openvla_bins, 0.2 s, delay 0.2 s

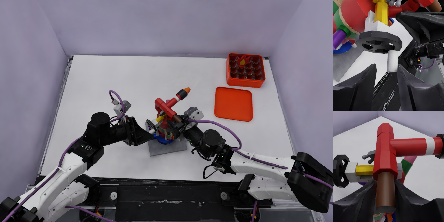R 21 32 851, -67 -65 37, 74 -57 35, 23. L -68 89 841, 86 -22 47, 48 4 -87, 30. Camera 965, 0 -51 -86

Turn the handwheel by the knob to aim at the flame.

128 128 128 128 128 128 0 131 129 124 136 125 134 87
